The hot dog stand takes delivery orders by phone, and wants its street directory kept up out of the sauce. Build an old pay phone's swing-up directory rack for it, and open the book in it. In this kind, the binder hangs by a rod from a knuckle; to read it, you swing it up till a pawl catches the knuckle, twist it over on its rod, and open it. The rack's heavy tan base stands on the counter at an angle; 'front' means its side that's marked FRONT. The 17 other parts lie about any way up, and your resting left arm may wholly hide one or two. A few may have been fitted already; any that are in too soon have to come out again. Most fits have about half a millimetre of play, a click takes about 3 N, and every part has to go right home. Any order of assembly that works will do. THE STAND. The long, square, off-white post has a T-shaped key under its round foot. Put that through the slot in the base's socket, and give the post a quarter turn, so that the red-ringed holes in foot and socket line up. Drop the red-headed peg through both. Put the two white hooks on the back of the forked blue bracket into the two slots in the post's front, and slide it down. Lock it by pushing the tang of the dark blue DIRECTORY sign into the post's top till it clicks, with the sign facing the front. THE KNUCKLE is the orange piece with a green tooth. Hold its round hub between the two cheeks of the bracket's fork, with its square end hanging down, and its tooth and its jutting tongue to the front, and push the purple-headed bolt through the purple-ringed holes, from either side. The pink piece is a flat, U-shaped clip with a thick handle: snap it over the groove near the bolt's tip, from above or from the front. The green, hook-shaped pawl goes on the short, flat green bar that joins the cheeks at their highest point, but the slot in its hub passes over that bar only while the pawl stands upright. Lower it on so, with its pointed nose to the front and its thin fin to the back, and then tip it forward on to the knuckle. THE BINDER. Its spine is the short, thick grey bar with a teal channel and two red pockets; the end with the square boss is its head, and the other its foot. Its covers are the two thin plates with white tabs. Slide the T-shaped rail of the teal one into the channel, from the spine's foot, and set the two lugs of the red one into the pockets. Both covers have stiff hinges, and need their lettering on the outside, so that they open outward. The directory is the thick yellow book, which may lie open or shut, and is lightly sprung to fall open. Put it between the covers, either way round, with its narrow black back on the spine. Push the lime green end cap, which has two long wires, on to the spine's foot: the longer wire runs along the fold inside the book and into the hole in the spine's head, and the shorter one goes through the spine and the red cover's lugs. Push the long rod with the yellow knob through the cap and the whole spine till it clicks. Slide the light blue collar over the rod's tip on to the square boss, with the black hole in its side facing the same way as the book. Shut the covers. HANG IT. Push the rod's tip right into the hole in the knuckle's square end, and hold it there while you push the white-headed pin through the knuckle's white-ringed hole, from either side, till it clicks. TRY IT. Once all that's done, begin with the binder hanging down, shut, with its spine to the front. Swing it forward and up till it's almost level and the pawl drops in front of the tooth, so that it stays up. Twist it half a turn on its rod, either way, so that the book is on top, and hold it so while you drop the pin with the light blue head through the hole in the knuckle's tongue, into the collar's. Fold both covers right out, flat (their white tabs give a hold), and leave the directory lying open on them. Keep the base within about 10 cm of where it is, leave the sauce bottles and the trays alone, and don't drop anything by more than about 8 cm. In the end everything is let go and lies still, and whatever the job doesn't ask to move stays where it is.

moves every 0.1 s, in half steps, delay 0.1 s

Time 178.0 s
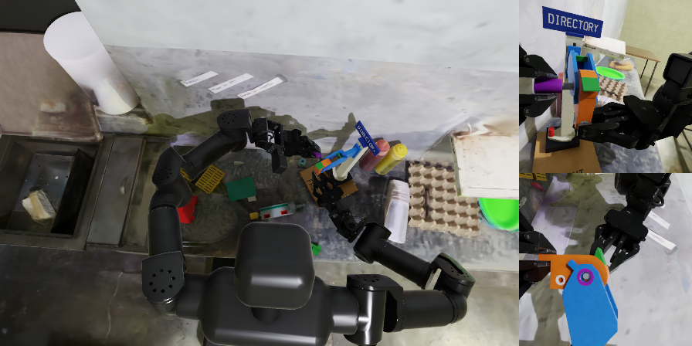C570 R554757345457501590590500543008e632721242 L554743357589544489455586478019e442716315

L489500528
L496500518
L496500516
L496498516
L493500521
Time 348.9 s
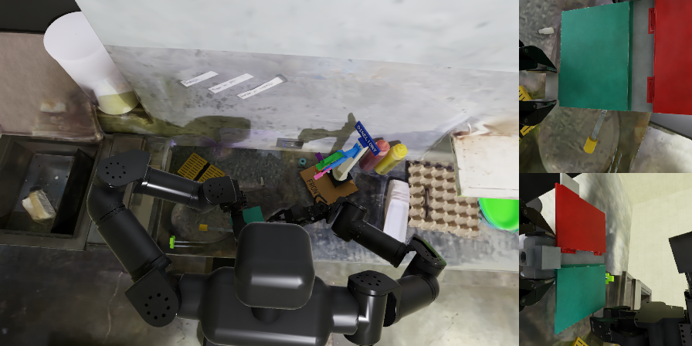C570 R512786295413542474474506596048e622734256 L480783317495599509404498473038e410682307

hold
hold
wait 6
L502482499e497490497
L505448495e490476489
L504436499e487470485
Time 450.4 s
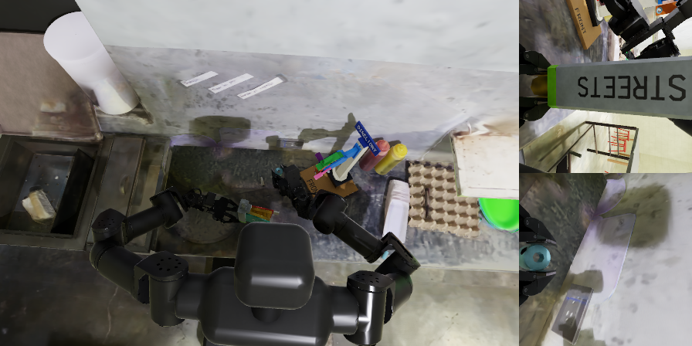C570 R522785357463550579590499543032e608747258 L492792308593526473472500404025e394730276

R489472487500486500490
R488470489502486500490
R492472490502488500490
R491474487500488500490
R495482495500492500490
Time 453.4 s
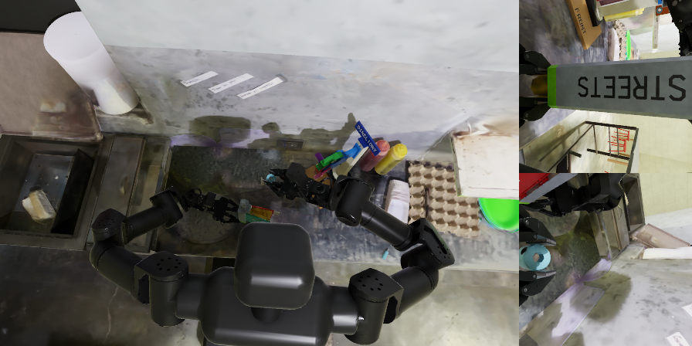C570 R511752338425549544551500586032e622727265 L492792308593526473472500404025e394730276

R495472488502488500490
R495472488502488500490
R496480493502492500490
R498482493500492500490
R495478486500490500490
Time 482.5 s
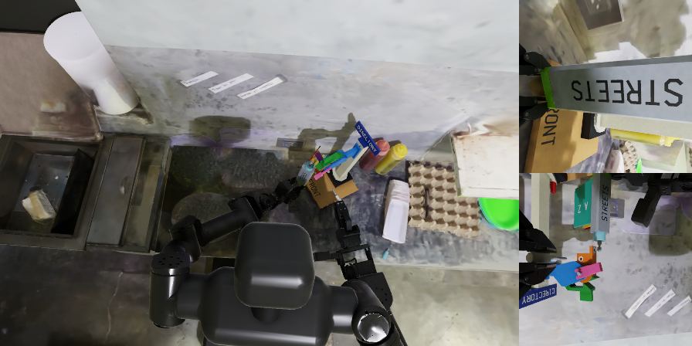C570 R571750314480498598500400498013e602726179 L551813353575533558561502421024e444758279

hold
R497500512 L507498498
R496498524 L514498495
R495498530 L518498492500500498490
R495498530 L516502492
R495498530498500500490 L514504491499500498490
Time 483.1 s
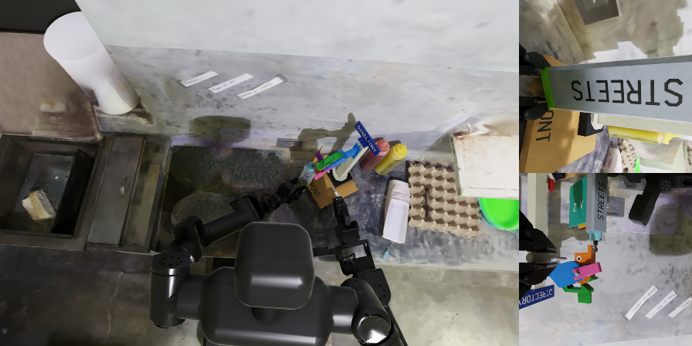C570 R570750319480499598500400499013e602729182 L554812352575532558561501421024e446758279

R497498520 L508502494
R498498518 L508502494
R497502522 L510500492500500498490
R496500524 L514500491
R497500522 L512502493499500498490e508496508
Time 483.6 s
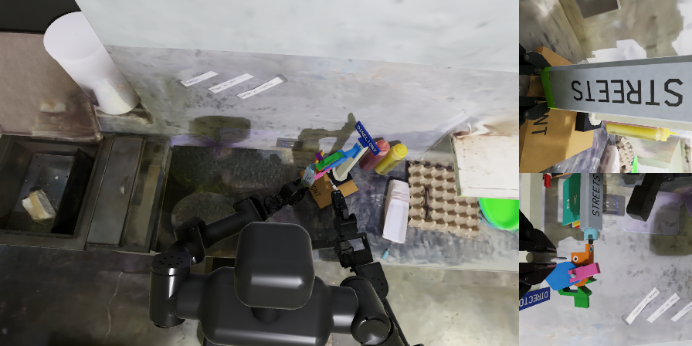C570 R569749324480500598499400500013e603734186 L556812351575531558561500421024e448759278

R497500520498500500490 L510502494e506494510
R498500518 L507500498
R498498516 L509498498500500498490
R499500514 L509500498
R500500510 L505502497
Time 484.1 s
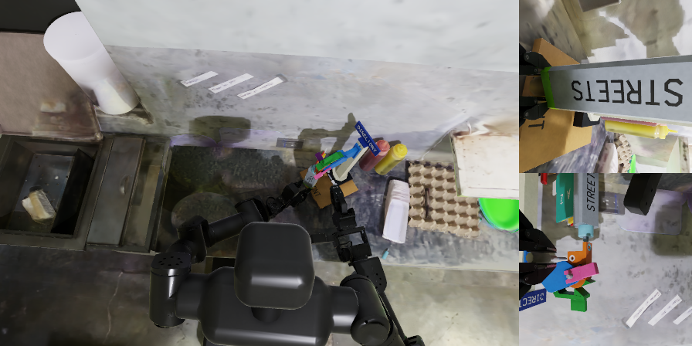C570 R568749328480501598499400501013e603738190 L559812350576530558561499421024e449758279

R499502504 L503502495
L504500491
L507500489
L507500487
L507500489e500496508
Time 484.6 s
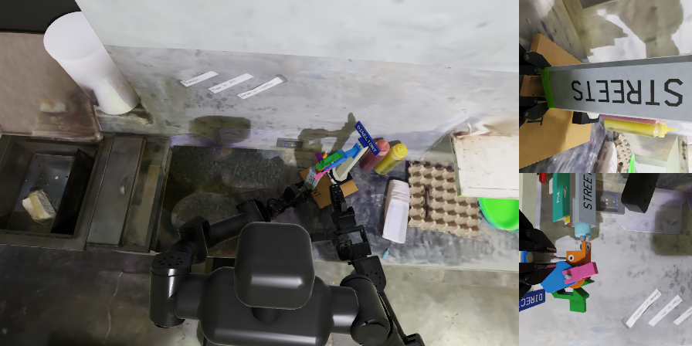C570 R568749329480501598499400501013e604738191 L560812348576530558561499421024e450759279

L507500489e500496510
L506498491
L503498495
L504498493
L504500491
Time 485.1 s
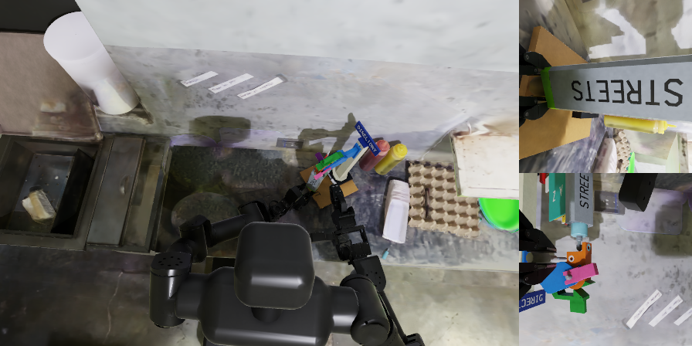C570 R568749329480501598499400501013e604739191 L561811346576529558561499421024e450758279

L504502491
L504502493
L503500495
L503500497
L501502496
L501502496
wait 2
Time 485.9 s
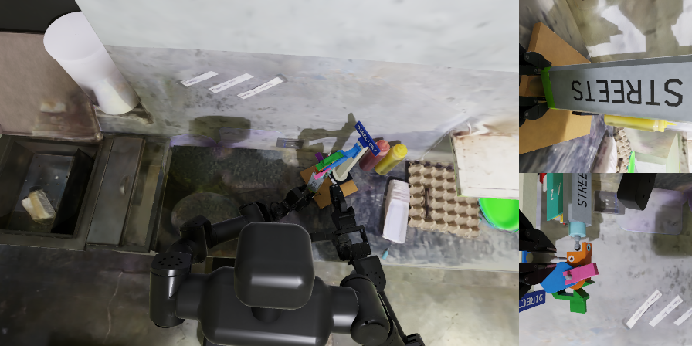C570 R568749329480501598499400501013e604739191 L562812345576530558561499421024e450758279

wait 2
L499496498
L497494497
L494486499
L489484503
L488488507
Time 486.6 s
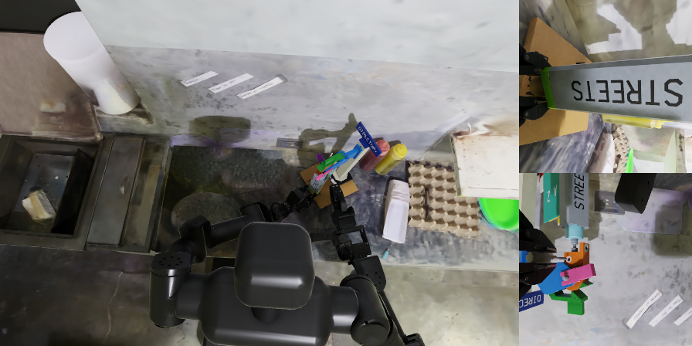C570 R568749329480501598499400501013e604739191 L563809343576529558561498421024e449758279

L489496510
L487504509
L486506509
L486506509
L486506509
L490504506
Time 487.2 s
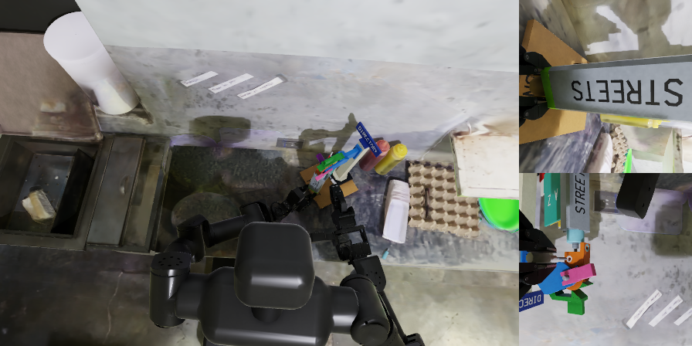C570 R568749329480501598499400501013e604739191 L563808344576529558561498421024e448758280

L495502505
L497500503
hold
hold
hold
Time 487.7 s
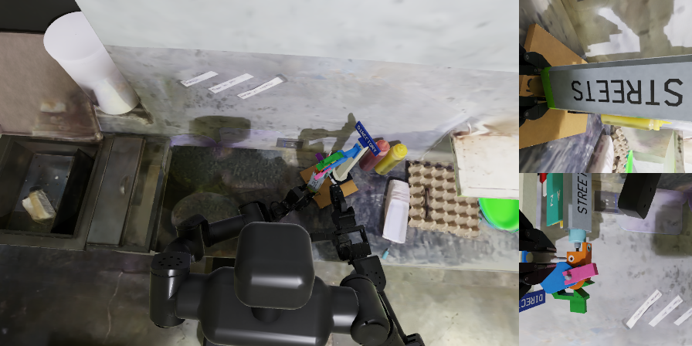C570 R568749329480501598499400501013e604739191 L562808344576530558561499421024e447758280

hold
L500490500
L502482500
L504474501
L504474501
L502484500
L500492500
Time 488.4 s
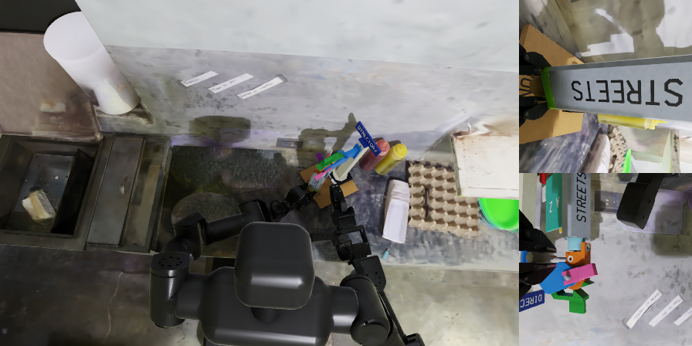C570 R568749329480501598499400501013e604739191 L562804344576530558561499421024e446757281

hold
hold
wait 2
R499498504
R498498508498498500490
R496500509
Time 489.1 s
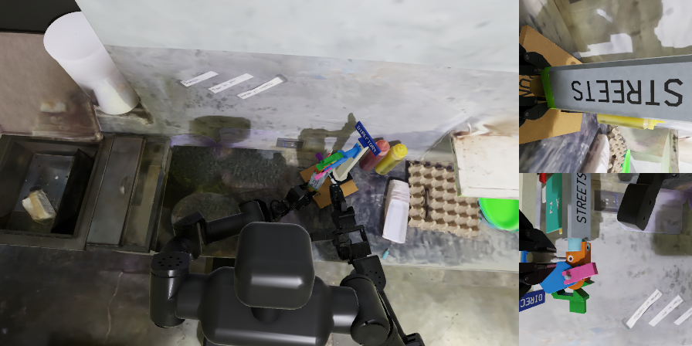C570 R568749329480501598499400501013e604739192 L562804344576530558561499421024e445757281

R496498507
R496500507
R496500509
R496500509
R496500509
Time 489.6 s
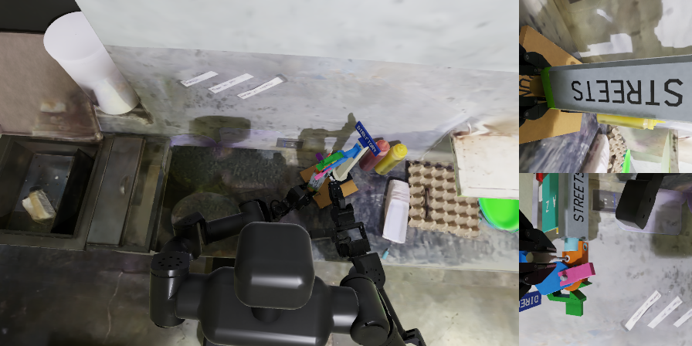C570 R567749332479502598499400501013e604740194 L562804344576530558561499421024e445757281

R496502507
hold
hold
hold
hold
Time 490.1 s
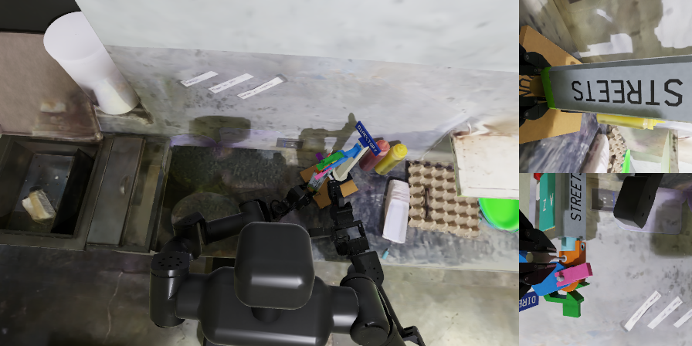C570 R566749333479502598499400501013e604742195 L562803344576530558561499421024e445757281

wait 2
R499500504
R498500508
R498500508
R498500508498498500490
R496500507
R498500508
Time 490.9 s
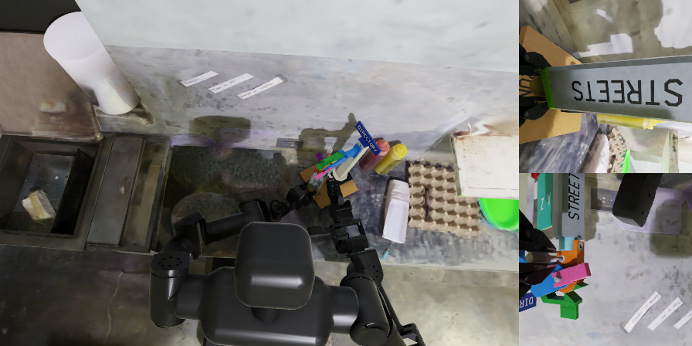C570 R565749334478502598499400502013e604743197 L562803344576530558561499421024e445757281

R499500504
hold
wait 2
R499502504
R496502507
R496500509
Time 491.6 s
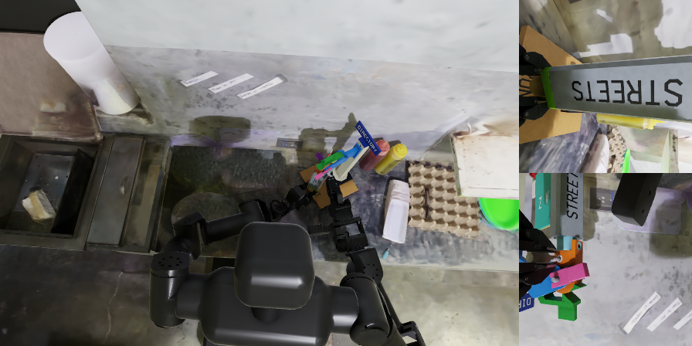C570 R565749335478502598499400502013e604743198 L562803344576530558561499421024e445757281

R497500505
R497502505
R496502507
R496502509
R497502505
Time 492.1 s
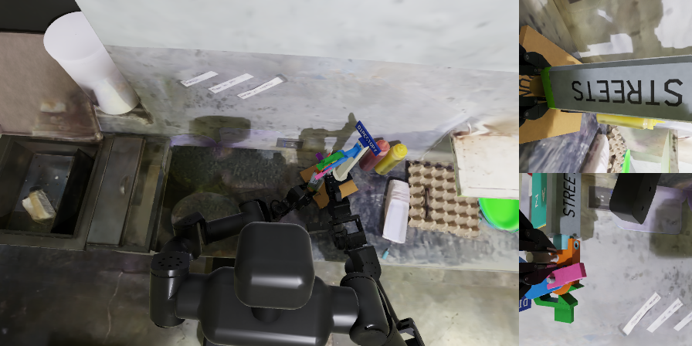C570 R564749337478502598499400502013e603745200 L562803344576530558561499421024e445757281

hold
hold
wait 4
R500500500498500500514
R500500500498500500514
R500498500500500500511
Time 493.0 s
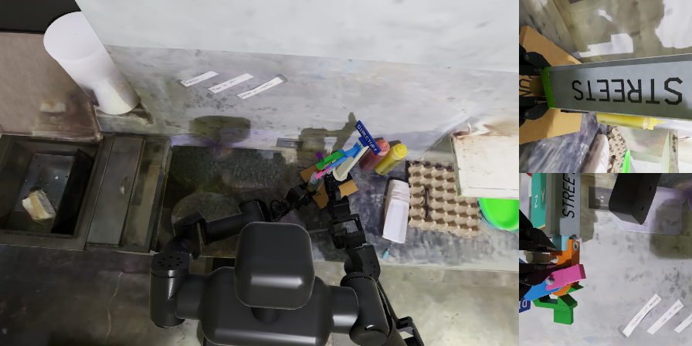C570 R564750338478503598499400503018e603746200 L562803344576530558561499421024e445757281

hold
hold
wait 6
R503500486e501490486
R510500459e506468458
R513502437e509448438
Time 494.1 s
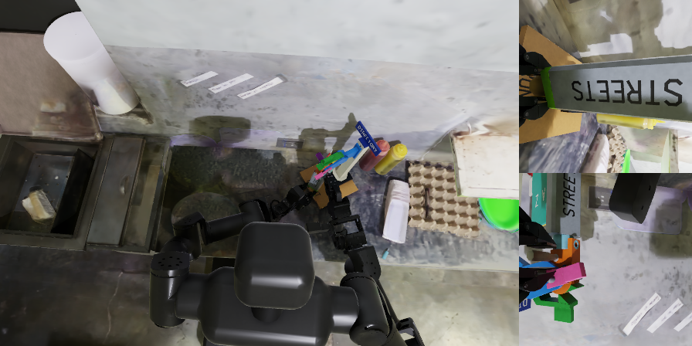C570 R564749336478503598499400502024e604744199 L562803344576530558561499421024e445757281

R509504445e508452449
R505504472e504474474
R502502492
hold
hold
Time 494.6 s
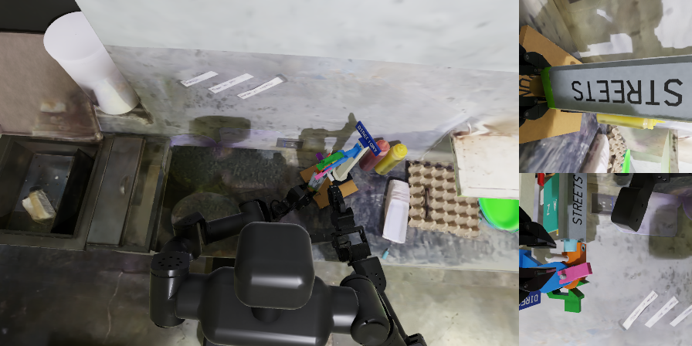C570 R566749328479503598499400503024e605737191 L562803344576530558561499421024e445757281

hold
R499514498497496497500e504496499
R500554490484490490500e518486502
R510610478466482477500e534472506
R526654459452476468500e549458512
R554678439444472460500e559448518
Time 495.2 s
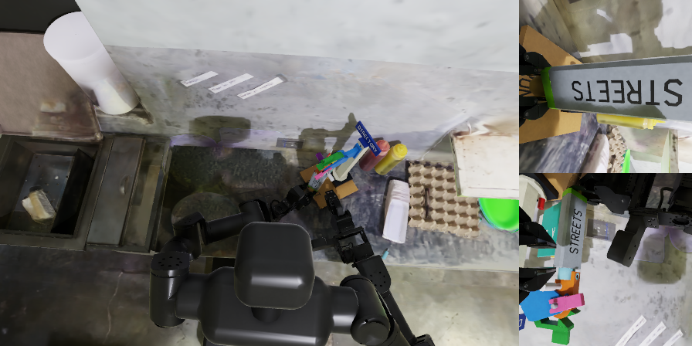C570 R566764324470522593487403519024e610733192 L562803344576530558561499421024e445757281

R585688413435468454500e565438528
R618676395430468450500e567432537
R649648384430468450500e565430546
R670610383432470451500e559432553
R679570391436474450500e552434558
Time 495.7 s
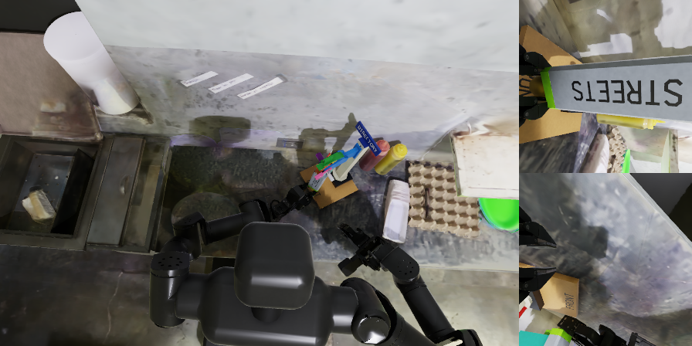C570 R592807298469581550441443557024e625718201 L562803344576530558561499421024e445757281

R670532407445476456500e543440560
R651506427451478464500e535450560
R626488448462482468500e524462553
R592482469473486477500e517472539
R554488480484494488500e508484525
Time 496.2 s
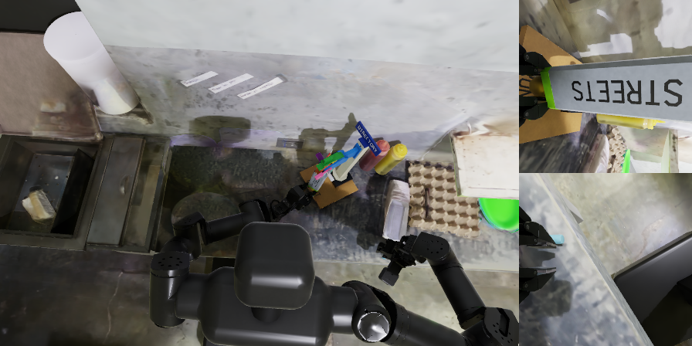C570 R629812278496600505418493557024e635705214 L562803344576530558561499421024e445757281

R524494495495498495500e504494509
R507500496
hold
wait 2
R500512500500500500508
R500524500500502500508
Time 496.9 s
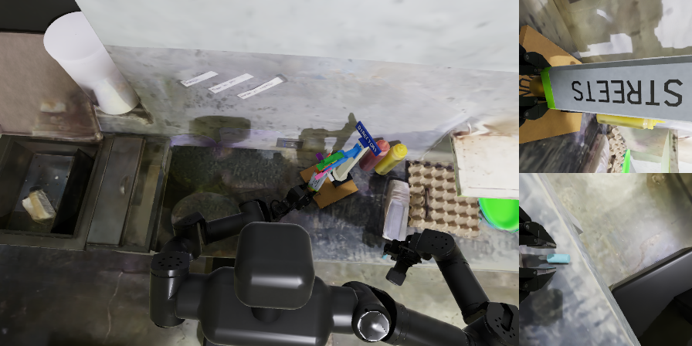C570 R633812277499600501417499555026e636703217 L562803344576530558561499421024e445757281

R500530500498502500505
R500522498
R500520498
R502522499
R502524499
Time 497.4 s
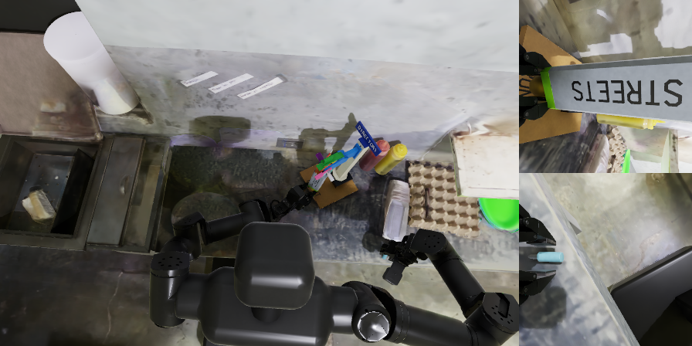C570 R633817277499600500417499556031e637702222 L562803344576530558561499421024e445757281

R502522499
R500516498
R500506498500500500469
R502502499500500500469
R502500500500500500480
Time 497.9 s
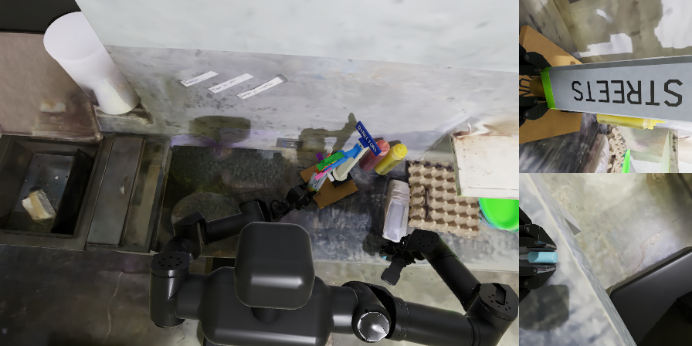C570 R633821276499600500417499556017e638701226 L562803344576530558561499421024e445757281

R500500500500500500488
R500500500500500500488
R500500500500500500488
R500488500
R500476500
R499470506
R501470506
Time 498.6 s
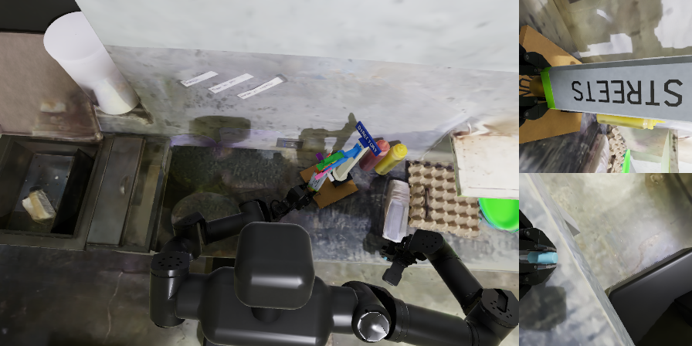C570 R633818276499600499417500556014e637702223 L562803344576530558561499421024e445757281

R501470506
R499470504
R497482503
R498494501
hold
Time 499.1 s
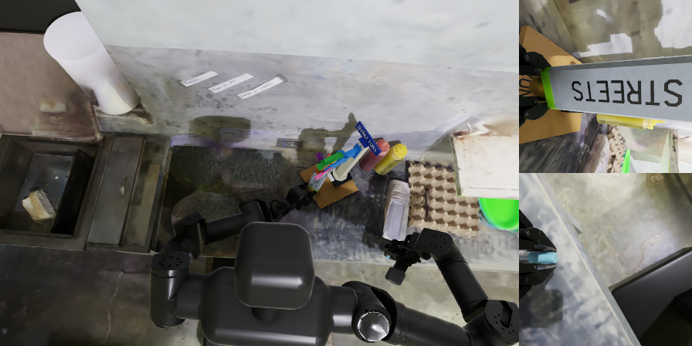C570 R634812277499600500417499556014e636703218 L562803344576530558561499421024e445757281

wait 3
R487500503503502503490e499502496
R452498513507506514490e496504491
R403492526513512532490e495508486
R363480541520516546490e493512480
R331460552525522558490e490514473
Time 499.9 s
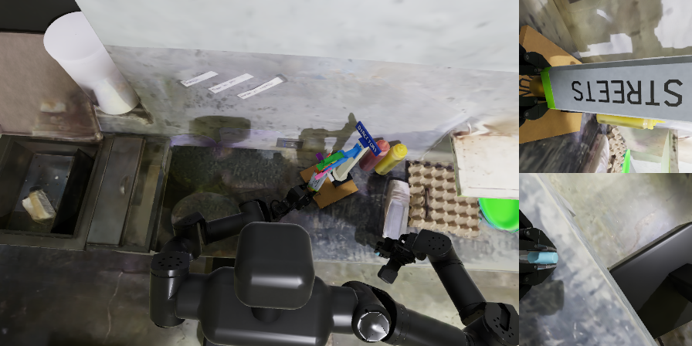C570 R619811281483598508422482560014e635704216 L562803344576530558561499421024e445757281

R310432561527530566490e487516470
R307404567528534573490e486518466
R317376569526538578490e484520465
R339352570522544581490e480522464
R368338569517548582490e478524464
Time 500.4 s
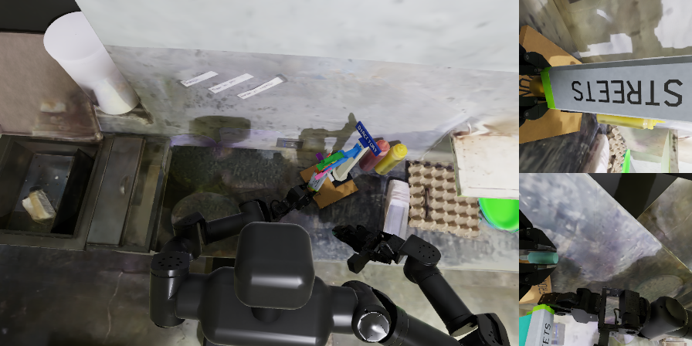C570 R572786299436564543474430566014e632709208 L562803344576530558561499421024e445757281

R398336564513548581490e478524464
R431344555508548578490e477524468
R458358545501546572490e475522467
R477380534497542565490e475520469
R490402524495536556490e477518474
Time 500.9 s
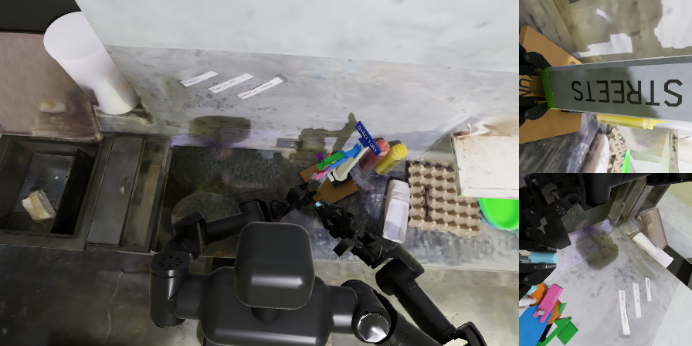C570 R554746315437512577554436554014e626714199 L562803344576530558561499421024e445757281

R496426516491530547490e479516476
R498446508491524539490e482514481
R499462504493516529490e487510487
R500480502496510516490e494506492
R500492500499504506490e497502497
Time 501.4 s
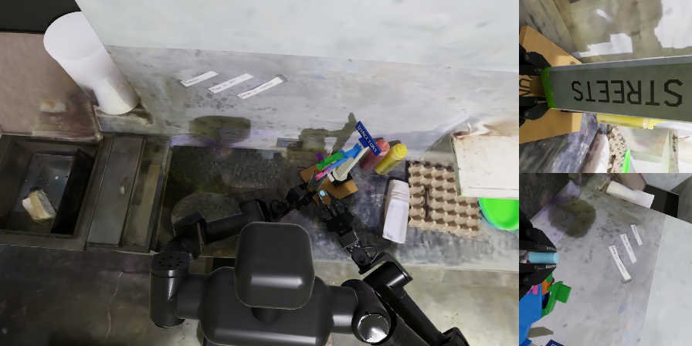C570 R553731318455499589583464541014e622718194 L562803344576530558561499421024e445757281

hold
hold
hold
hold
L493502496497514503490
L484502490496526507490
